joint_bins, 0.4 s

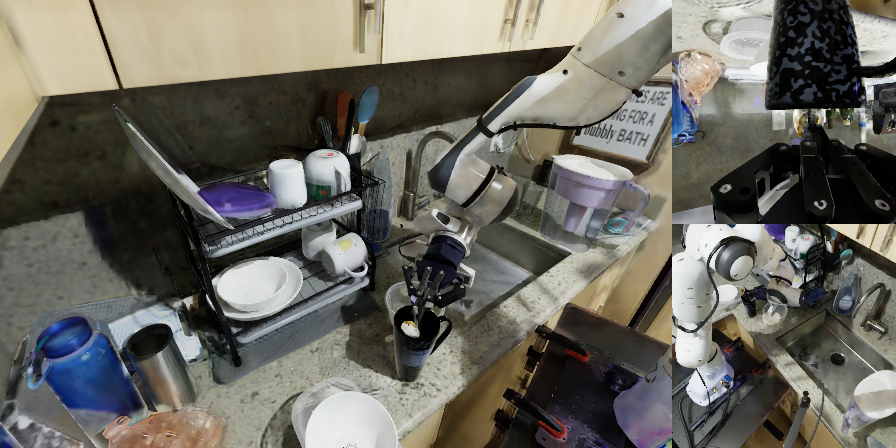R joints -41 16 32 -141 62 107 -151, 397 170 343, -13 94 -32, -99 -13 3, 7. Camera 214 589 803, 58 -63 -52, -75 -67 -2

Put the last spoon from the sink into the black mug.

131 128 125 129 128 127 129 0
